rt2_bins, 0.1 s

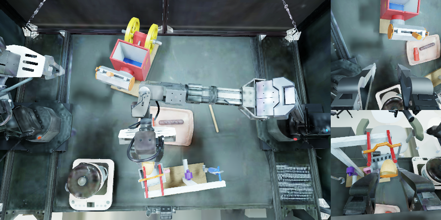R -142 59 231, -85 -2 -53, -2 100 0, 33. L 100 301 336, 12 -29 -95, -27 -93 25, 33. Camera -122 33 850, 22 -4 -97, -1 -100 4

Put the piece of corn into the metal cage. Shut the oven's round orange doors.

0 125 127 127 128 128 128 255 128 128 128 128 128 128 116
